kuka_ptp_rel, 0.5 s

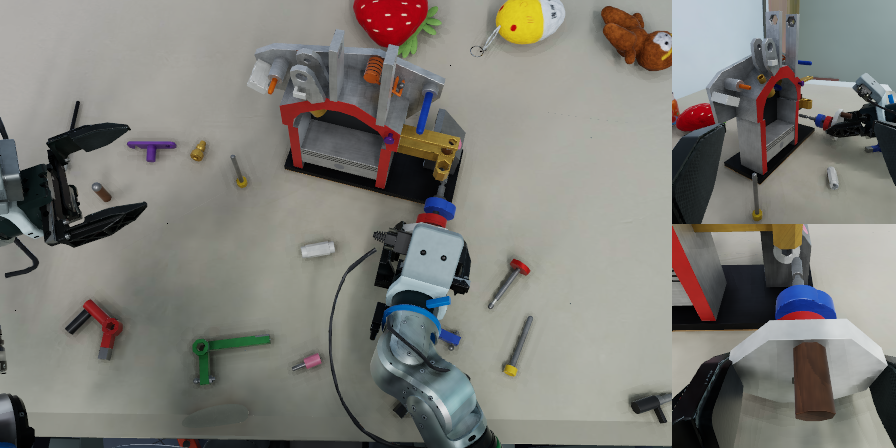R joints -10 -16 24 -30 37 36 -55, 305 -151 42, 87 -26 -41, -28 -96 2, 66. L joints -25 51 14 20 -46 6 -80, 324 157 181, 33 -94 11, -94 -33 1, 82. Camera 80 -42 663, 36 0 -93, 0 -100 0

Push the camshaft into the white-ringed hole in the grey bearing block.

R: PTP_REL {A1 -0.18, A2 -0.12, A3 0.02, A4 0.02, A5 0.26, A6 -0.01, A7 -0.16}
R: GRIP(25.3)
